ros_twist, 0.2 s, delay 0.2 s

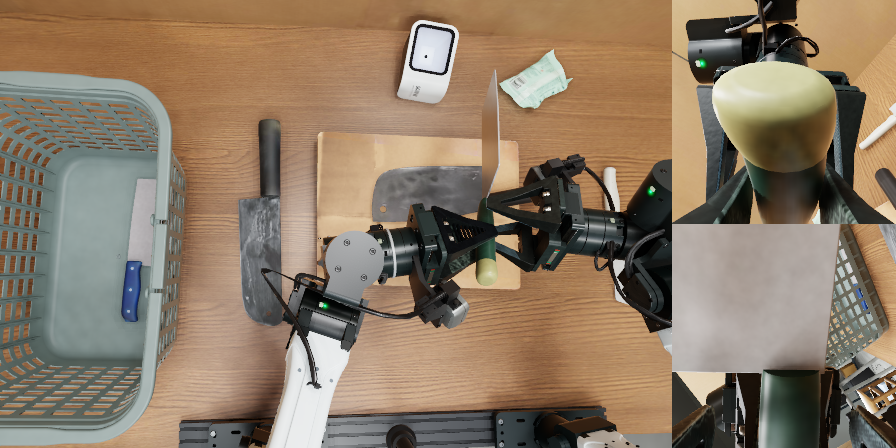R 351 -35 312, 15 97 -21, -48 -12 -87, 65. L 325 -21 321, 13 -99 2, -53 -9 -84, 30. Camera 296 205 851, 9 -9 -99, -1 -100 9

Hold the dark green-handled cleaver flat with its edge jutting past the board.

right_twist: {linear: {x: -0.013, y: -0.039, z: 0.011}, angular: {x: -0.02, y: -0.02, z: 0.06}}
right_gripper: {position: 0.067}
left_twist: {linear: {x: -0.003, y: -0.002, z: 0.001}, angular: {x: 0.00, y: 0.00, z: 0.00}}
left_gripper: {position: 0.000}
